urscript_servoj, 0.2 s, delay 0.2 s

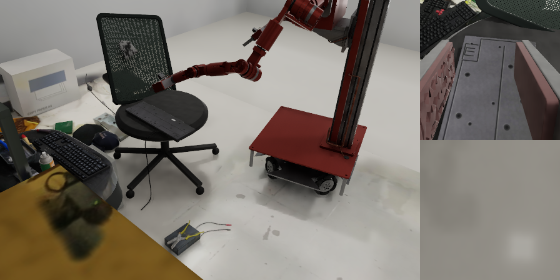R joints 112 -78 -85 -77 18 53 -9, 602 -399 617, 73 2 -68, 0 -100 -2, 94. L joints -113 -63 123 -59 -28 11 -10, 740 508 637, 85 -13 -51, -15 -99 1, 31. Torso joints 534. Base. Head 27 50. Camera -342 1899 1497, 39 -73 -56, -88 -47 0
servoj([1.9470, -1.3615, -1.4854, -1.3474, 0.3057, 0.9283, -0.1590]) # right
rq_move(0) # right
servoj([-1.9732, -1.0973, 2.1414, -1.0233, -0.4945, 0.1931, -0.1691]) # left
rq_move(172) # left
set_torso([0.534])
set_base([0.000, 0.000, 0.0000])
set_head([0.4699, 0.8736])

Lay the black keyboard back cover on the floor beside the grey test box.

servoj([-1.9733, -1.0973, 2.1414, -1.0234, -0.4935, 0.1931, -0.1701]) # left
rq_move(174) # left
set_torso([0.506])
set_base([0.000, 0.000, 0.0002])
set_head([0.4697, 0.8748])
